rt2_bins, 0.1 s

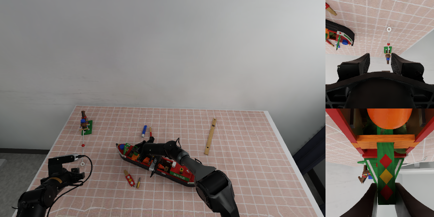R 434 118 108, 31 81 -50, -93 36 0, 18. L 254 342 219, 68 12 -73, -18 98 0, 42. Camera -43 -37 890, 70 2 -71, 3 -100 0

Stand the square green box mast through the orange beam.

0 128 128 127 128 128 128 255 128 128 128 128 128 128 145
